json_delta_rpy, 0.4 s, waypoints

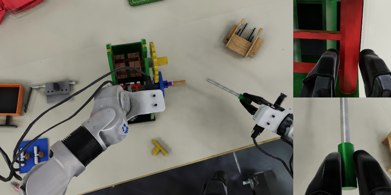R 265 -262 79, 79 45 -41, 61 -61 50, 13. L 307 23 116, 7 -21 -98, -99 14 -10, 15. Camera 149 32 835, 24 -7 -97, -27 -96 0

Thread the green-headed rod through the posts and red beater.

{"right": {"position": {"x": 4.7, "y": 49.1, "z": 13.0}, "rotation": {"roll": -10.1, "pitch": -10.4, "yaw": 15.6}, "grip": 0.00}, "left": {"rotation": {"roll": 0.0, "pitch": 0.1, "yaw": 0.1}, "grip": 0.00}}
